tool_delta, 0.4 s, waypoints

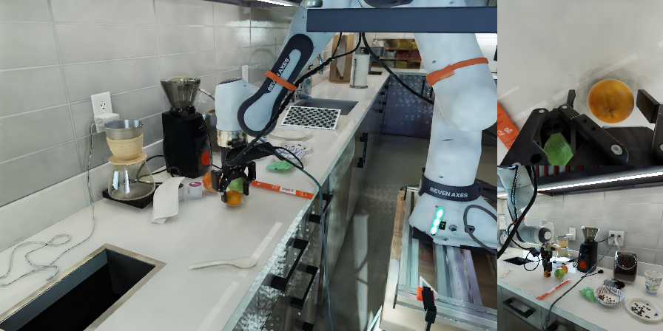R -42 466 932, 2 100 -1, -81 2 -59, 76. Camera 491, 0 36 93, 100 0 0

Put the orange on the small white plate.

R495506509498498500460
